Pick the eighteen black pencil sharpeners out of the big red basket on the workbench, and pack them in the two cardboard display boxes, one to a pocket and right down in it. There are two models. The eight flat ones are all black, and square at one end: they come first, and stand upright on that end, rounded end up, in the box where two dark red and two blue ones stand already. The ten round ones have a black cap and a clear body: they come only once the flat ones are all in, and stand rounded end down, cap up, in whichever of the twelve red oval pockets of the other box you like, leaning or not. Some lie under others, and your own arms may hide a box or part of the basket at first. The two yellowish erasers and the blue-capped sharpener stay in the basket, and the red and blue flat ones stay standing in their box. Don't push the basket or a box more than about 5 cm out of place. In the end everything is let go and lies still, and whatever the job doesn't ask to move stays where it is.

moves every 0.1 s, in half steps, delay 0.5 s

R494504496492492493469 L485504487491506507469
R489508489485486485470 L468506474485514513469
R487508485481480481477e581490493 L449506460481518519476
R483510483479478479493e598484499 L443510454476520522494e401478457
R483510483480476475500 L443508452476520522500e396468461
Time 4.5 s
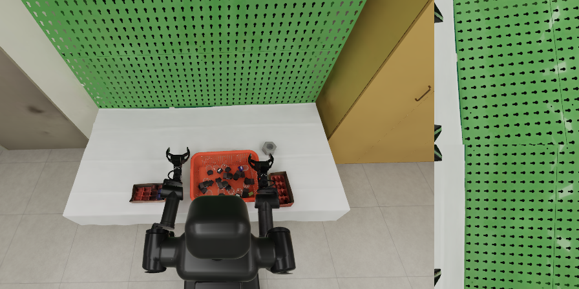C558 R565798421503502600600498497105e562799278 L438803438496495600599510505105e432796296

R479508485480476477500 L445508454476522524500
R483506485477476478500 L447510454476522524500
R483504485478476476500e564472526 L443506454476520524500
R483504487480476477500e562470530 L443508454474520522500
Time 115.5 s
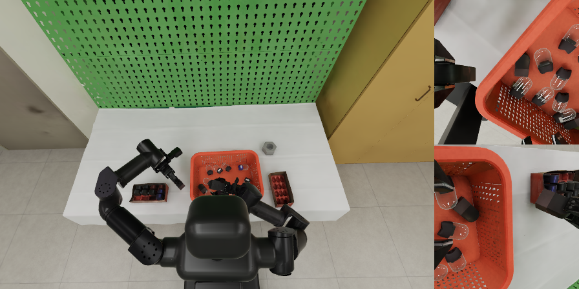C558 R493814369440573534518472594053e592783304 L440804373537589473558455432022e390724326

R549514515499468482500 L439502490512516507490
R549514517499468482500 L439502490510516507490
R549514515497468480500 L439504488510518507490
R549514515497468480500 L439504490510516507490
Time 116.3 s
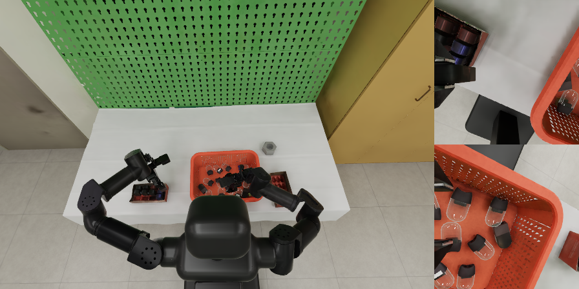C558 R511820372452588503464477590053e604765316 L415805370521596479541472413022e379721311

R545514515497468482500 L439506490510516505490
R545514513497468482500 L437508490510514505490
R545512515499468482500 L435508490510514507490
R545512515499468480500 L437506490510516507490
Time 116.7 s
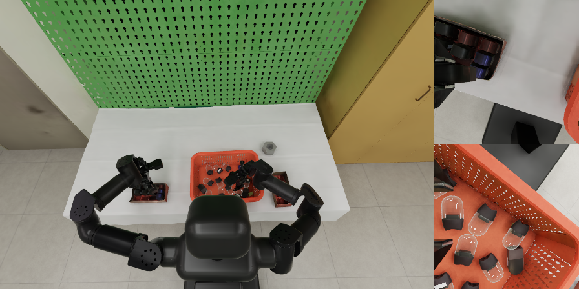C558 R521823374465593491440485579053e603760320 L403806368514598484531480407022e374723301

R545514515497468480500 L437506490510516507490
R543516513497468482500 L435510490510514507490
R541516513497472484500 L441514490510512505490
R528510508499480490500 L456510493506508502490
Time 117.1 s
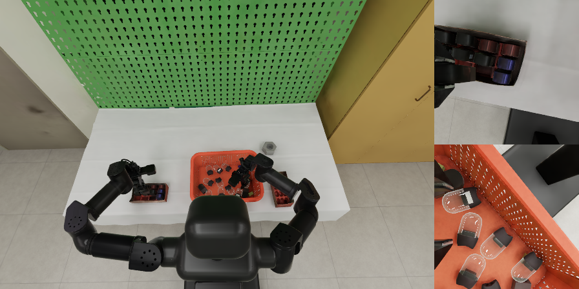C558 R530825376480597483422495562053e600757326 L391807366508599490519488403022e371726292

R516518505498490494500 L472518496502504502490
R510526501498494496500 L482524499502502502490
R508528499500496496500e489494509 L484526497502502502490
R506524496500496496500e493492508 L486520497
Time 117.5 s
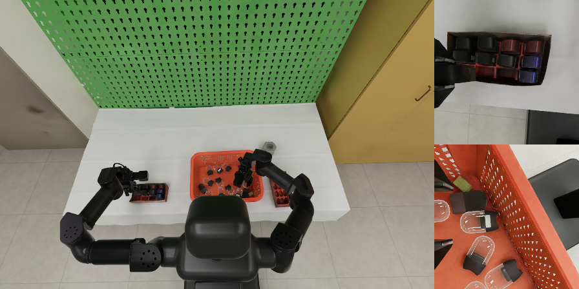C558 R539828378498598479409507542053e594754331 L379809365503600496507496400022e370729285

R510518499 L488516497500502502490
R506516500498496498500 L490514497
R506516500 L490514499502502502490
R504516498 L490514499
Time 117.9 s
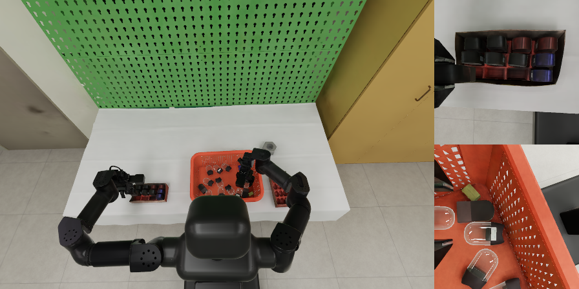C558 R542832379503597478407511534053e591754333 L374812364502600499503499400022e370730282

R504516498500498498500 L490514497
R502512498 L492510497
R500506498 L496504500
hold
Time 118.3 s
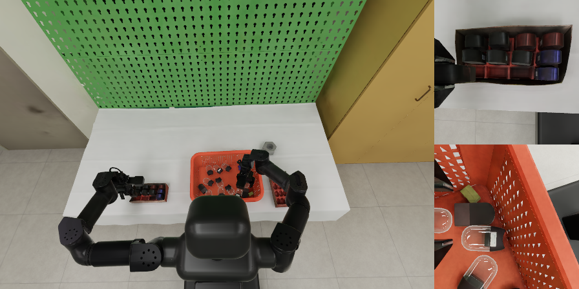C558 R544836379506597478406513532053e590754334 L372815364501600500502500400022e370730282

hold
hold
R502508496500500500496 L498506502500502502490
R502512496 L496512504
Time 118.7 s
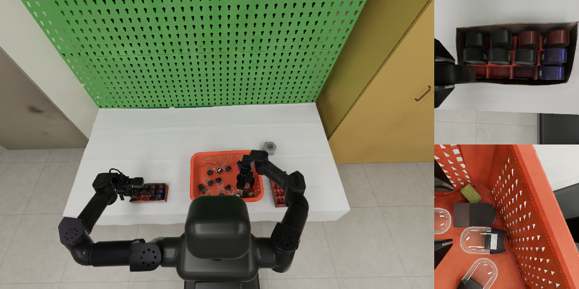C558 R544838379507597478406514530053e588754334 L371817363501600500501500400022e370731283

R502514496 L496514502
R502514496500498500500 L498514500
R500516496 L500514500
R502516496 L500516498
R502516496 L500516498
R502514496 L500516498
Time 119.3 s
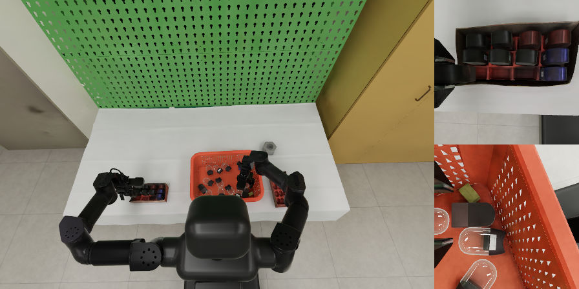C558 R544839378507597478406514530050e588755334 L370818364500600500500500400022e370730284

R500514494498498500500 L500514500
R500514496 L500514500
R500516496 L500514500
R502516496 L498516498
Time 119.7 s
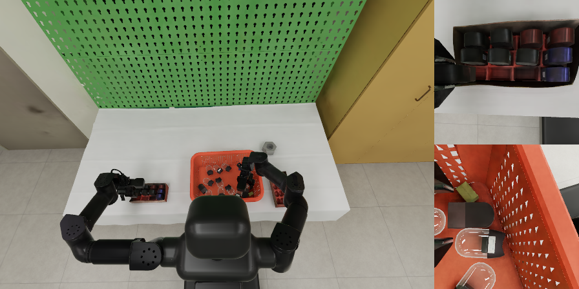C558 R545842378507597478405513530050e588756334 L370821364500600500501500400022e370730285

R502516494 L498516498
R502514496500498500500 L500514500
R500514496 L500514500
R500514496 L500514500
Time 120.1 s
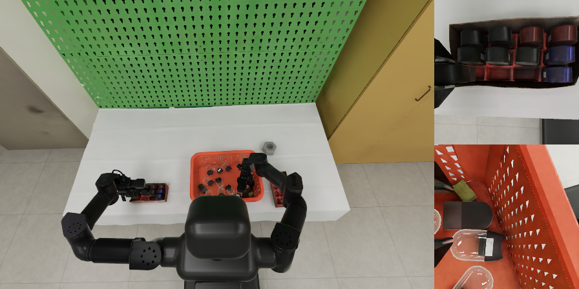C558 R545845377507597478405513529050e586757334 L370824364500600500501500400022e370730286

R502518494 L500516498
R503518492 L500516500
R500500500 L500500500
R500500500500500500500 L500500500
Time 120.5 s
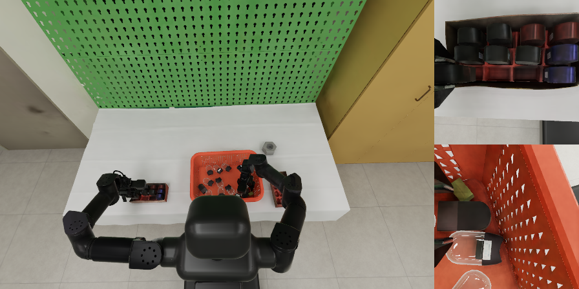C558 R545848377507597478405513528050e586758334 L370826364500600500501500400022e371730288

hold
hold
hold
hold
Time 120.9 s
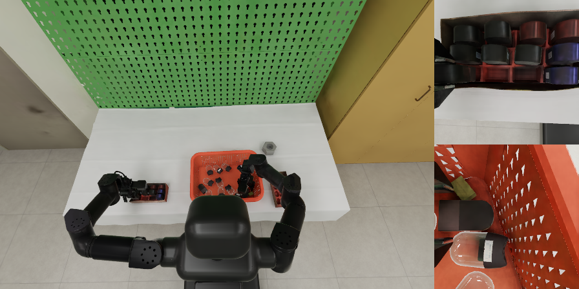C558 R546849377507597479405513528050e585758334 L370829364500600500500500400022e371730290

hold
L498502498
L498504498
hold
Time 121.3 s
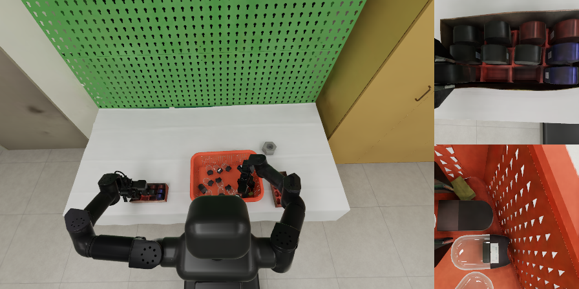C558 R546849377507597479405513528050e585758334 L370829365500600500500500400022e371730290

hold
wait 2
L502504500
L502508498502500502490
L500512498
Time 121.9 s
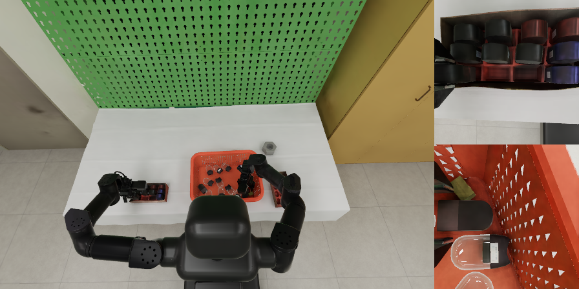C558 R546849377507597479405513528050e585758334 L370829364500600500501500400022e371730290

L502512496
L502512498
L500512500
L498508500
L498504498
hold
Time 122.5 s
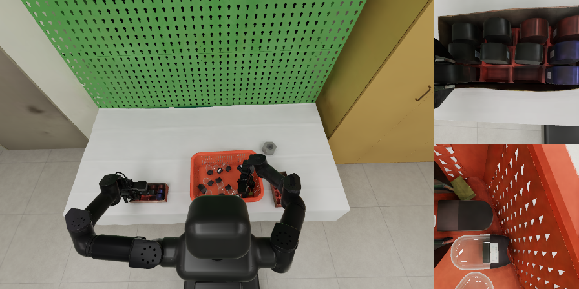C558 R546849377507597479405513528050e585758334 L370831364499600501501501400022e371730290

hold
hold
R500500500500500500460 L500500500500500500533
R500500500500500500460 L500500500500500500533
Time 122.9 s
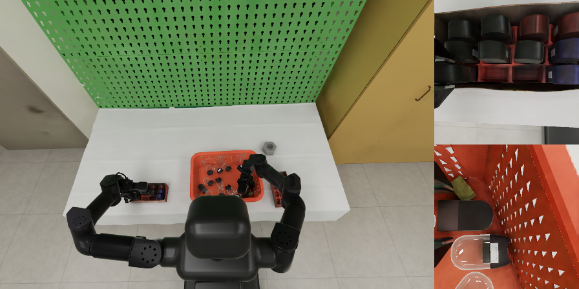C558 R546849377507597479405513528050e585758334 L370833364499600501501501400022e371730291

R500500500500500500461 L500500500500500500528
R500500500500500500464 L500500500500500500510
R500500500500500500464
R500500500500500500464
hold
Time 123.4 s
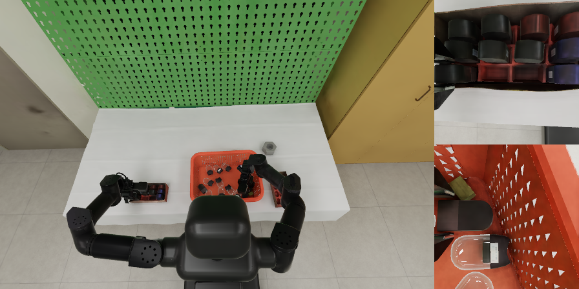C558 R546849377507597479405513528038e585758334 L370833364499600501501501400034e371730291

hold
L500470500
L500440500
L502446506
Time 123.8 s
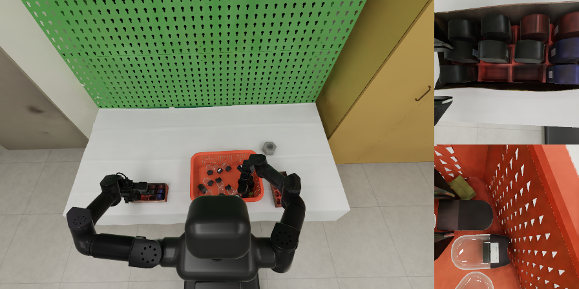C558 R546849377507598479405513528036e585758334 L370833364499600501501501400053e371730291

R496464504 L515438511500492496500
R491428507500502502490 L528422508492486493500
R465426510499516510490 L545434517491480489500
R445446506497528514490 L555462520489474487500
R460474499497518510490 L537484513492486493500
R458484495495518512490 L537484513492486493500
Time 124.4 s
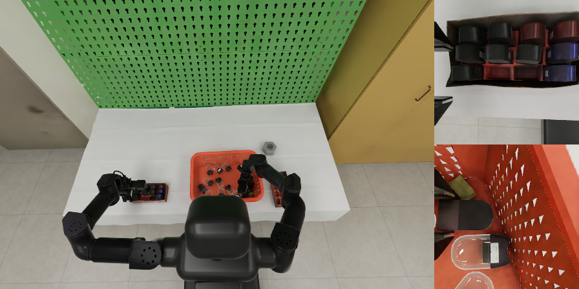C558 R546848377507597478405513528036e586758334 L370824363499600499502499400053e370730287

R442484494493530516490 L547484509487476489500
R428480493495534520490 L559478514485474487500
R428480491495532520490 L559480514483474487500
R430482491493532518490 L555480514483472489500
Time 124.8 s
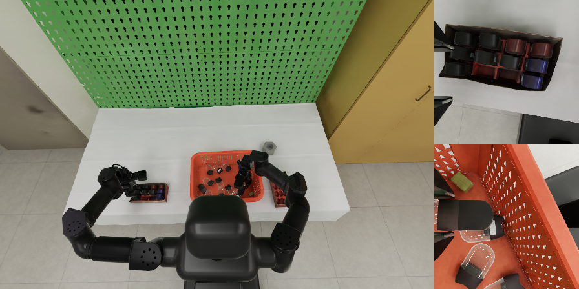C558 R539837378499597477408508539036e590755333 L378815365507599492516491402053e371728290

R430482493493534518490 L555480514483472489500
R428480491495534520490 L557482516485472487500
R428478491495532520490 L555482516485472489500
R430480491493532518490 L555482514485474489500e518504537
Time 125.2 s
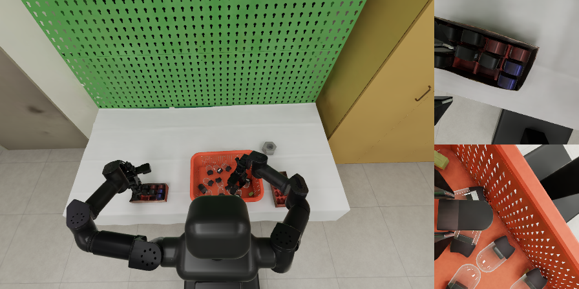C558 R527833377483595475418501557036e591757331 L389811367517597485532480407053e373726297

R428480491493532518490 L555482516485474487500e518508535
R427480489493532520490 L559484512483472485500
R428478491493534520490e485538479 L557484514483472487500
R428478491493534520490e480542477 L557482516485472489500
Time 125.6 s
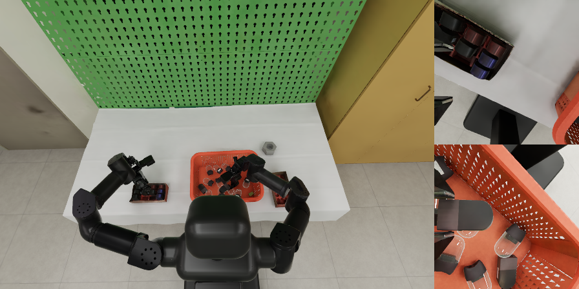C558 R513830376465591478435494576036e591761329 L400808369531593478548465419053e376723306

R427478489493532520490 L555482516485472489500
R427480489493532520490 L555482514485472487500
R426480491493532520490 L557484514483472487500
R427480489493532520490 L557484514483472487500
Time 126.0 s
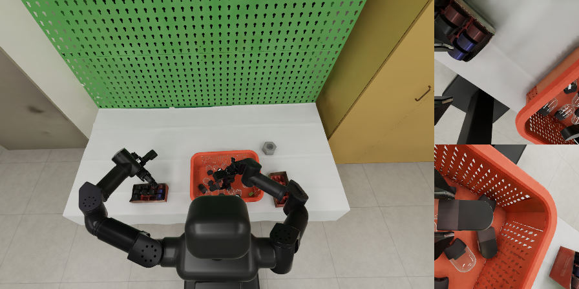C558 R499826375449585484457491590036e590766326 L412804371544586475558451435053e380724313

R427478489493532520490 L557482516485472487500
R429478489493532520490 L555488514485472489500
R437480490493528518490 L551494509487476489500
R455486491495520514490 L538498505491486491500
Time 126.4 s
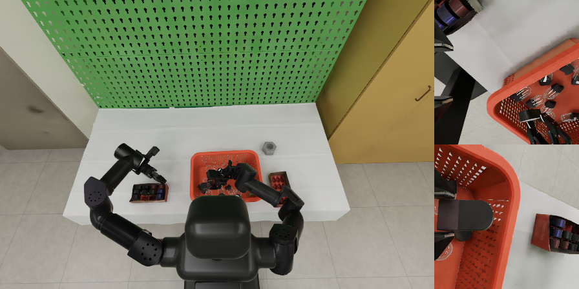C558 R485822375436577495482491598036e585773322 L424800374557578476565439455053e383725319

R466490494495514510490 L526510500494492496500
R474492496495512508490 L526516498e504494506
R476490496497510508490 L522518495e504490504
R480492497498508506490 L514512497
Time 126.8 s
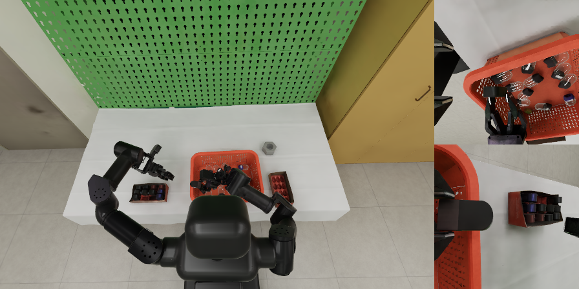C558 R471818374428569509506494600036e577781317 L435797376568570480566429476053e387727323

R484494497498506504490e496500502 L514508497
R486494499498506504490e500498504 L514508497500500500500
R490494499500504504490 L514510495
R488494497500504504490 L514508497498498498500
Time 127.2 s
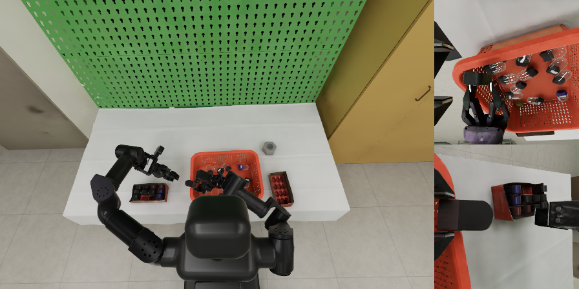C558 R465817373425564515517497598036e571786313 L442799376572567482565426482053e388728324

R486494497500506504490 L514508495
R490496499 L508506497e502488504
R496498500e504496506 L504502498e502486504
Re505494510
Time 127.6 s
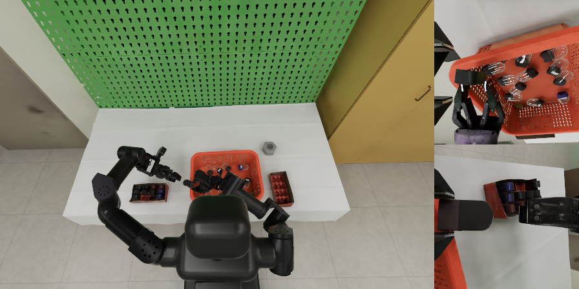C558 R462816373424562518522499597036e569787312 L444801376571568482565426482053e388728325

L502496502
hold
hold
hold
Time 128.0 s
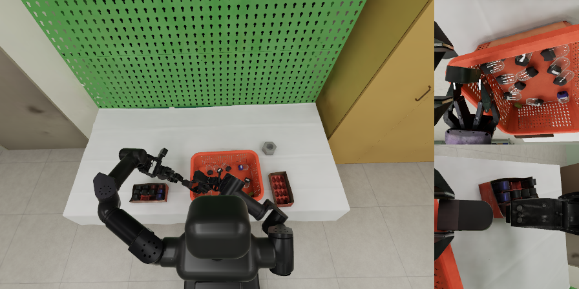C558 R460815372423561520525499597036e568788311 L446803375572567482565426484053e388728325

hold
L508506499
L516512497
L518516493
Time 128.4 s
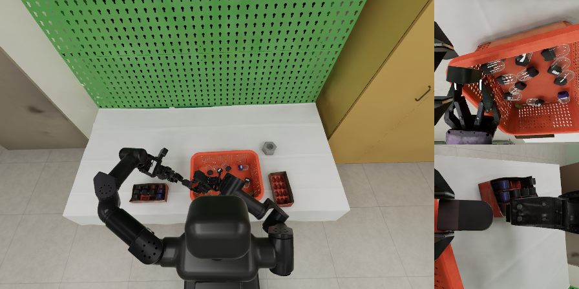C558 R460815372423561520525499597036e569787312 L446803376572567482565426484053e389727325

L515516493
L512514495
L512512495
L512512495
L512512495
L508508497
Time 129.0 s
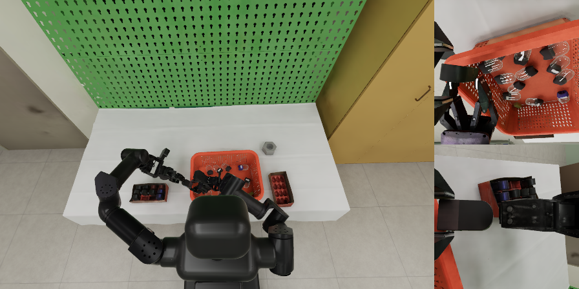C558 R460815372423561520525499597036e569787312 L449805376572567482565426483053e389728325

L502504496
hold
hold
L500502498500500500460
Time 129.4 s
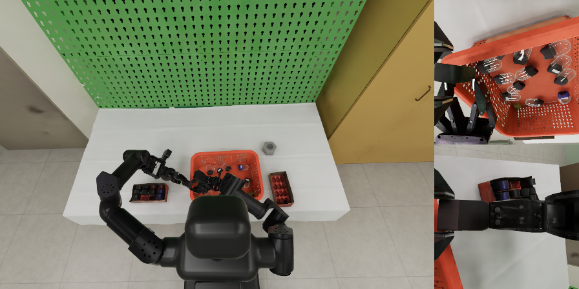C558 R460815372423561520525499597036e569787312 L451807375572567482565426483053e389729326

L500502498500500500460
L500502498500500502460
L502500498500500500476
L502498498500500500476
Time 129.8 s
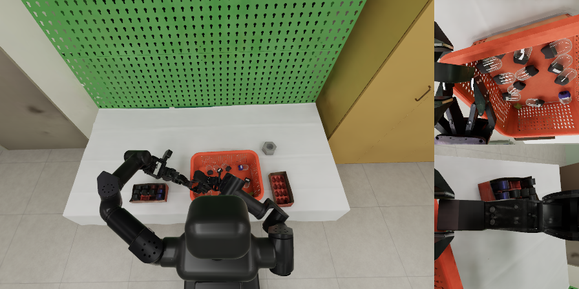C558 R460815372423561520525499597036e569787312 L452807375572567482565426483053e390729326

L502498500500500500476
hold
hold
R500498500500500500518
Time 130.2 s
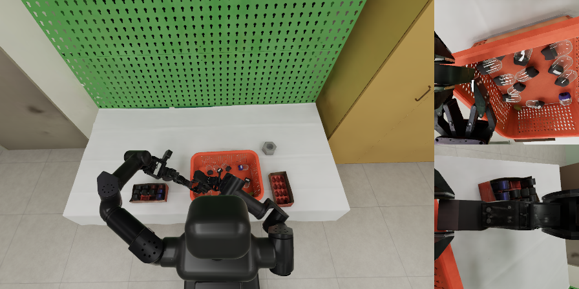C558 R460815372423561520525499597036e569787312 L451808375572568482565426483024e390729326

R500498500500500500518
R500498500500500500516
R500500500500500500505 L498502502500500500478
L498502502500500500478
L496502502500500500478
hold
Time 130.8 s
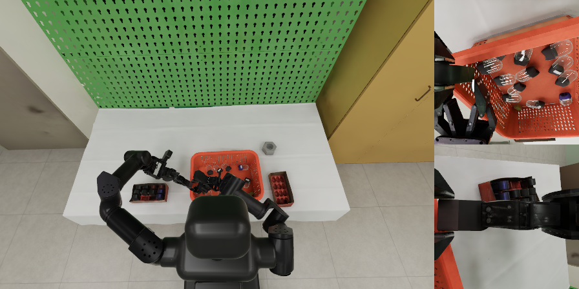C558 R460815372423561520525499597043e569787312 L452807375572567482565426483023e390729326

R506494498
R514488495
R526482494498502498500 L480488501502504502490
R533482492 L460476503504508504490
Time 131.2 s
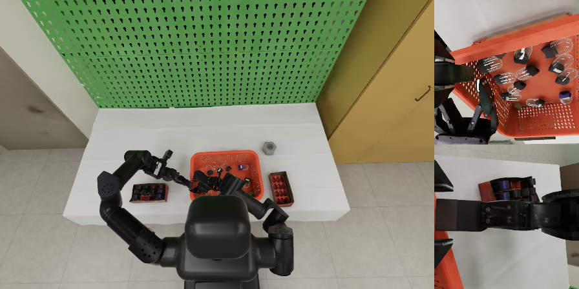C558 R460815372423561520525499597053e569787312 L452807375572567482565426483022e390729326

R534486494496508496500 L448476504512516507490
R536496494493512491500 L442484498517526511490
R526504496493514489500e500498502 L445490490519530513490
R516512501493516489500e490500505 L447494490519530513490
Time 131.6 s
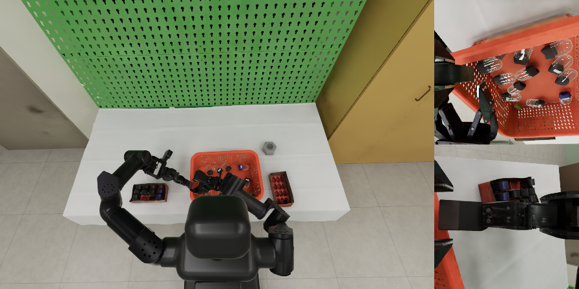C558 R462813372424561520525499597053e570787312 L451807375572567481565426483022e390729326

R512516503493516489500 L447496488517532511490
R510518503493516489500 L447498486517532513490
R510522501491516489500 L445498486519530513490
R510522501491518487500 L445498486519532513490
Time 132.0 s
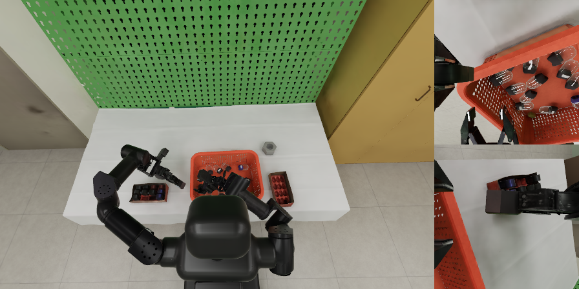C558 R469812371428566523532501595053e572787311 L440805374564574477567433468022e388726324

R510522503491518487500 L445498486517532513490
R508522501491516489500e470500504 L447498486517532511490
R510524503491516489500e487490517 L445500486517530511490
R512522505491516487500 L445502486517530513490
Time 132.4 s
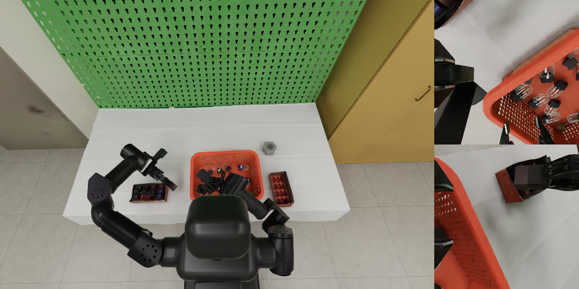C558 R472815372437573528543503590053e568788311 L428805372550583475563445445022e384722319

R514520507491518487500 L445504486517530513490
R512520505491518489500 L445506486517530513490
R512522505489516489500 L445508486517530511490
R512522503489516487500e485490515 L447506484517532511490
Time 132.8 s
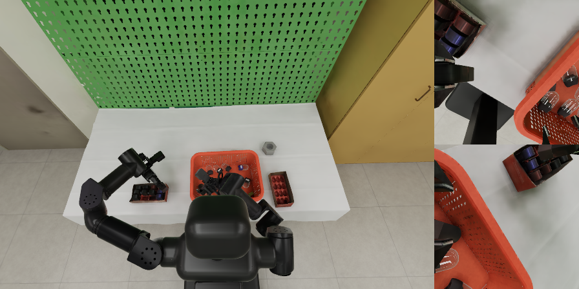C558 R474820372448579531554503584053e561788311 L416805370536590476552460425022e379721312

R512522505491516487500 L445506484517530513490
R510524505491516489500 L447508486517530511490
R508536503491516489500 L447510486517530511490
R506544500491516489500 L451510485515526511490
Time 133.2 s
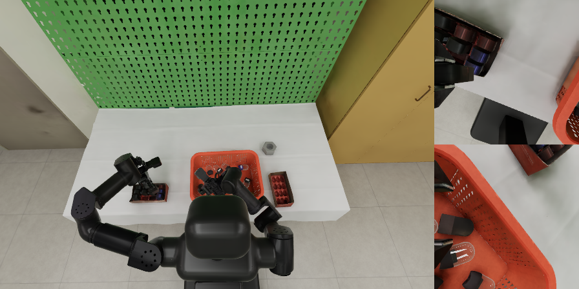C558 R477824373459585532565503576053e558786315 L404807368521596482537475410022e375722303

R504532500494510494500 L471506488510516507490
R500524500 L484514493506510502490
R500522502e521488517 L490522497504508502490
R502522502e525484522 L488526495502504502490
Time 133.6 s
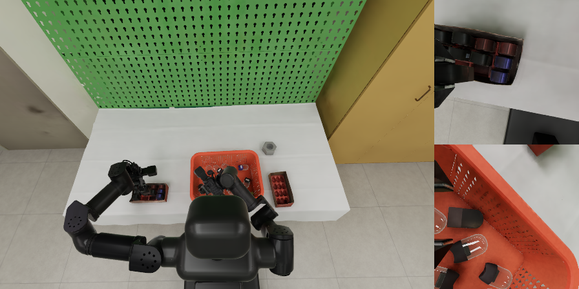C558 R479828374470590531573501568053e554785317 L392808366508599491517490402022e371726292

R506518504498500496500 L490524495502504502490
R502514502 L492518497
R500512500e515486517 L494516498502502502490
R500512500e521484519 L494516498
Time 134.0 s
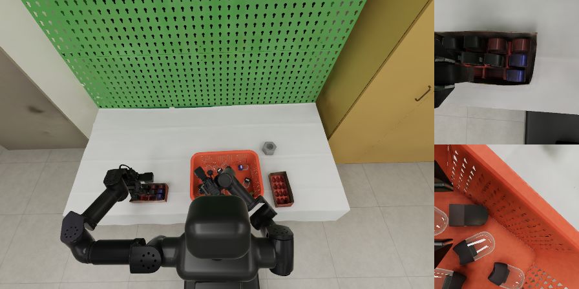C558 R479834374475592530577501563053e554784318 L386810364502600498505498400022e370729285

R508514505 L494516496502504500490
R502512502 L494514498
R502508500 L494508498
R502504498e509490511 L498504498
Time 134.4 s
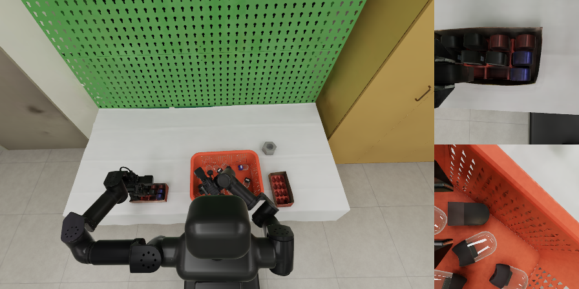C558 R479837375476593529577501563053e556782320 L385815364501600499503499400022e370730284

Re509490511
R506504502
hold
hold
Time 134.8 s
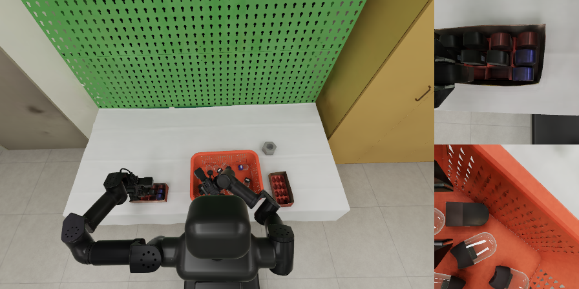C558 R479839375476593529577500563053e559780323 L384817364501600501501501400022e370730284

hold
hold
hold
hold
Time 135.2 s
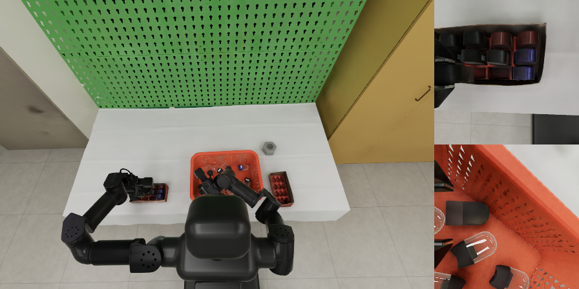C558 R479839375476593529577500563053e560779324 L383817364501600501501501400022e370730284

R498504502500502498493 L500506500
R496510502500502498493 L502512502500502496490
R494512500500500500495 L502514500
R496514502e511486515 L498514500
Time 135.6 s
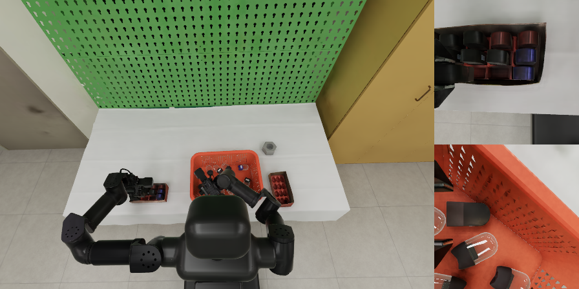C558 R479839375476593529577500563053e560779324 L383817364501600501501501400022e370730284

R496514502e511482517 L500514500
R502514506 L500514500
R498512504 L502514500
R496512504 L502516500
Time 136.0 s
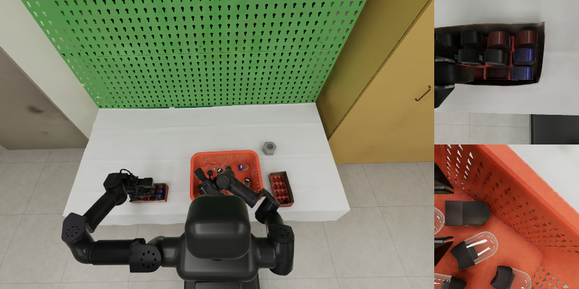C558 R479841375477593529578499563047e559779324 L384819364502600501500501400022e370730284

R494512504 L500516500
R496512504e501488510 L500514500
R496512504e503486512 L500514500
R500514506 L502514500
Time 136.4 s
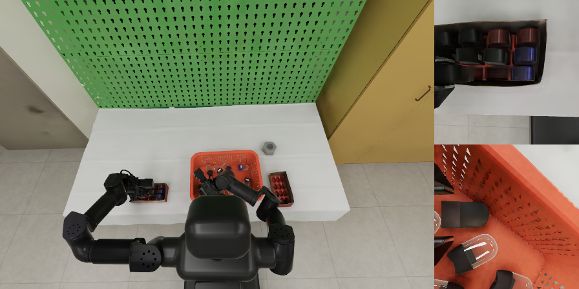C558 R478843376477593529578500563047e560777326 L384822364502600501500501400022e370730285

R498514506 L500516500
R496512504 L500514502
R496512504 L500514500
R496512504 L502514500
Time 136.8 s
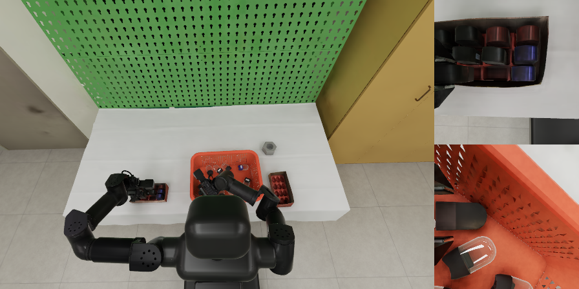C558 R477846376477593529578500563047e559776327 L384825364502600501500501400022e370730287

R496512504 L502510500
R494512504e497488510
R496508502e499488510
hold
